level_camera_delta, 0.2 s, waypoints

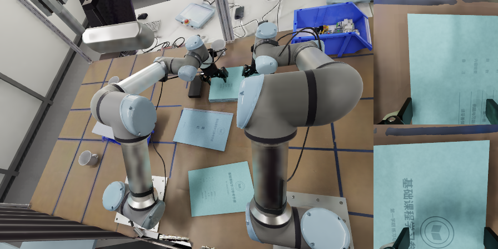R 70 886 658, -15 99 2, 98 15 -16, 88. L -131 886 694, 15 99 -2, 97 -15 -16, 88. Camera 927, -30 84 44, 94 34 0

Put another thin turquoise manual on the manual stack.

R506500498500500501500 L492500500500500500499
